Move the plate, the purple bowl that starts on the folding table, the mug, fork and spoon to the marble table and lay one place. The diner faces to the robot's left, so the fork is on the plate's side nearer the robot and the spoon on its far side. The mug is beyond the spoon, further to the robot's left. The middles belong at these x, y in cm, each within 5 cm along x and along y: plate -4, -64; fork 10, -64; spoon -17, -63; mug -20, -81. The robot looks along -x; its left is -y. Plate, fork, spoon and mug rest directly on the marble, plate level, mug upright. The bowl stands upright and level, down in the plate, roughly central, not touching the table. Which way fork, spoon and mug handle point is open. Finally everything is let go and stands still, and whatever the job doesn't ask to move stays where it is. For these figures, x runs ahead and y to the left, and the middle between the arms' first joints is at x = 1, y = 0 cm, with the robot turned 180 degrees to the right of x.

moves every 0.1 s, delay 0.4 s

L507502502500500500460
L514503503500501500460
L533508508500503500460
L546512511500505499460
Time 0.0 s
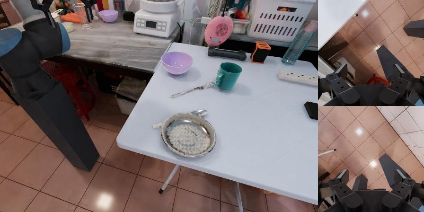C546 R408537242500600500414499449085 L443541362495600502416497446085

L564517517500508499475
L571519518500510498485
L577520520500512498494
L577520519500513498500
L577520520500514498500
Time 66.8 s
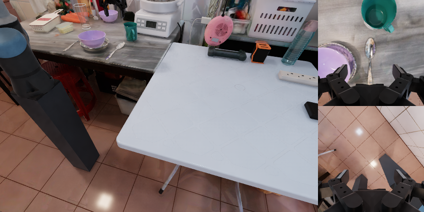C546 R408537242500600500414499449085 L445570477501600498595498468084

hold
hold
hold
hold
hold
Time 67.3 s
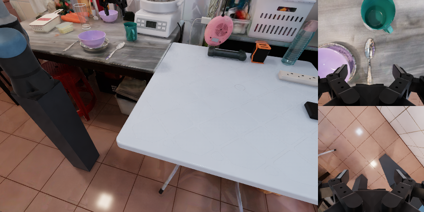C546 R408537242500600500414499449085 L446569477502600499595498468084

hold
hold
hold
hold
hold
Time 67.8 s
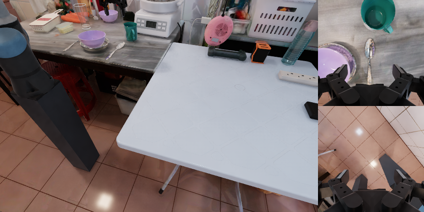C546 R408537242500600500414499449085 L446569477502600499595498468084

hold
hold
hold
hold
hold
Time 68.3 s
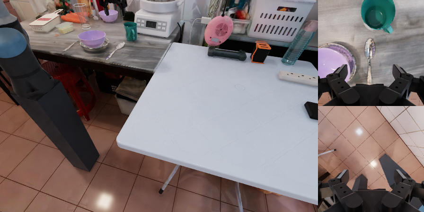C546 R408537242500600500414499449085 L445569477502600499595498468084

done
